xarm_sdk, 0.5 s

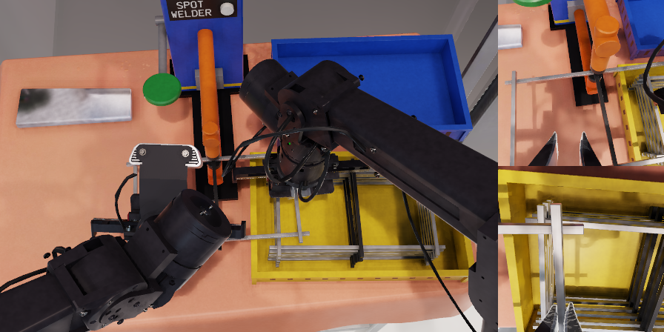R 300 -94 109, -1 0 -100, -1 -100 0, 5. L 273 58 177, 70 -11 -71, -13 -99 2, 16. Camera 1 -3 868, 41 -4 -91, -8 -100 1
right.set_servo_cartesian([299.9, -94.4, 108.6, -179.9, 0.4, -0.4])
right.set_gripper_position(49)
left.set_servo_cartesian([273.2, 58.2, 177.2, 178.1, -45.0, -6.2])
left.set_gripper_position(161)

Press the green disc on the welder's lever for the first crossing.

right.set_gripper_position(0)
left.set_servo_cartesian([399.8, 75.8, 206.5, 179.2, -45.0, -23.5])
left.set_gripper_position(160)
